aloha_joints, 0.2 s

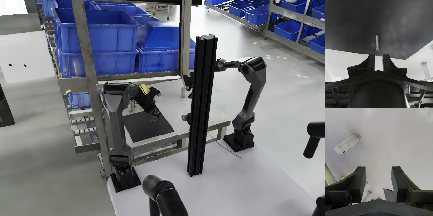R joints 16 82 -52 10 35 -74, 329 -181 94, 45 21 -87, -89 15 -43, 38. L joints -31 96 -55 -39 34 71, 282 41 42, 17 -54 -82, 95 30 0, 15. Camera -811 448 870, 77 -31 -56, -38 -93 0
[-0.540, 1.669, -0.961, -0.676, 0.595, 1.237, 0.18, 0.285, 1.432, -0.915, 0.171, 0.607, -1.293, 0.45]

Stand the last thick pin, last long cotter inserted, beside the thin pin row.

[-0.540, 1.669, -0.961, -0.676, 0.595, 1.237, 0.19, 0.189, 1.488, -0.915, 0.572, 0.472, -1.345, 0.46]
